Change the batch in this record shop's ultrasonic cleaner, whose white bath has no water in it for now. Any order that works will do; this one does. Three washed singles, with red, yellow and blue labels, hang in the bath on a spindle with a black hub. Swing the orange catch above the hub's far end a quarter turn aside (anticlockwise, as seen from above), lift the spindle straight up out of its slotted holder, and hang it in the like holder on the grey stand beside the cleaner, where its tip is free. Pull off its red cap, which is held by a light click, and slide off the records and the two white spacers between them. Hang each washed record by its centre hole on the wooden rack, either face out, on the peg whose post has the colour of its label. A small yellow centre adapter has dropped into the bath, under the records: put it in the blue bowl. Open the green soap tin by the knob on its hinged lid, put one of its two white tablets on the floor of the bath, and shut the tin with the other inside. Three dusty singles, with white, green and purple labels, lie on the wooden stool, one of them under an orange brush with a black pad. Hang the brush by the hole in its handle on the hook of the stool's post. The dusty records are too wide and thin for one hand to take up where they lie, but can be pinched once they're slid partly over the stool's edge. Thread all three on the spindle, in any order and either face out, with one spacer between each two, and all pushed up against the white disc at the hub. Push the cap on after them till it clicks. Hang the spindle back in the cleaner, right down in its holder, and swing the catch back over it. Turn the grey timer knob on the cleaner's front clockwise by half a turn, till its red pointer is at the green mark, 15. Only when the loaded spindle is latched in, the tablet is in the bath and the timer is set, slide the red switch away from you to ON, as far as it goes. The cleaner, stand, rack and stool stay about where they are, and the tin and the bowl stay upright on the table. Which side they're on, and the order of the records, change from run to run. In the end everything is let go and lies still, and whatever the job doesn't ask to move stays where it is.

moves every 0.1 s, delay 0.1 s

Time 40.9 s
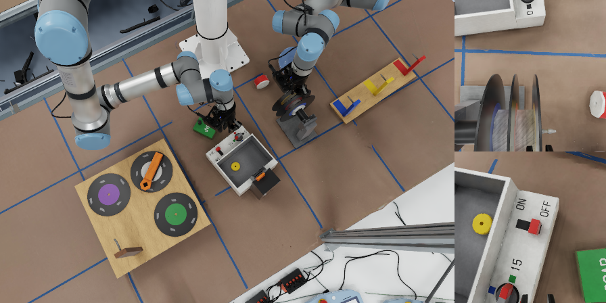C574 R483834365507597476414518547023 L551808397501600498448502585017

R458504519474452499500 L501502500500500500483
R459503519475453498505 L501501500500500500483
R460503519475453498505
R460502519475453498506
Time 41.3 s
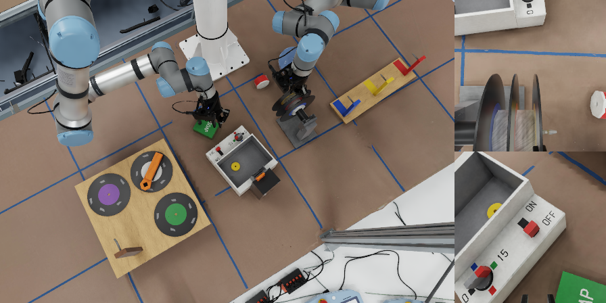C574 R473836370521590461403525504023 L551809397501600498448502585003

R460502519475454498506
R459502519474454498500
R459502520474454498500
R457503520474454498500
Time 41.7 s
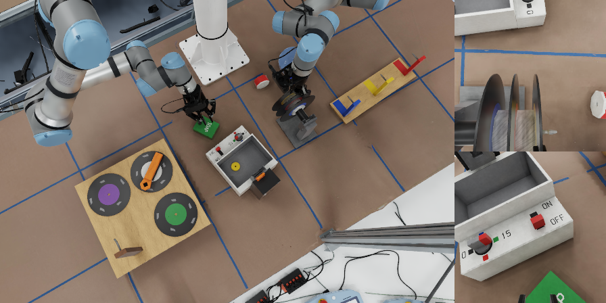C574 R464837375539580455410523462029 L551809397501600498448502585003

R455504521474454499500
R454504520475455499500
R454504520476457499500
R459504517480464499500
